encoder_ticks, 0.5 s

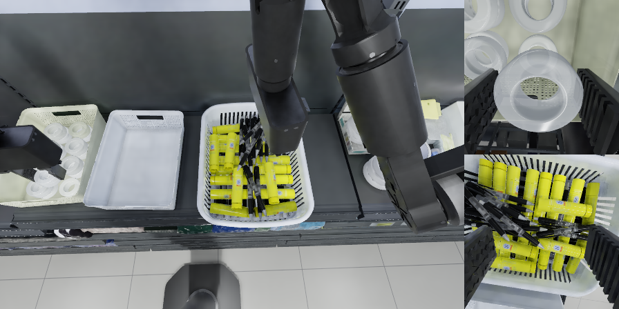R joints -42 78 59 -102 33 139 121, 469 -261 212, 3 -16 -99, -99 -17 -1, 60. L joints -126 -78 155 -109 -43 111 -80, 441 215 103, -5 0 -100, 8 -100 0, 48. Camera 256 -177 554, 45 -3 -89, -3 -100 2
1575,2931,2717,889,2427,3625,3420,60,610,1159,3808,813,1559,3314,1136,48

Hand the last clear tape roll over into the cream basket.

1575,2931,2717,889,2427,3625,3419,60,699,1131,3770,850,1667,3309,1213,37
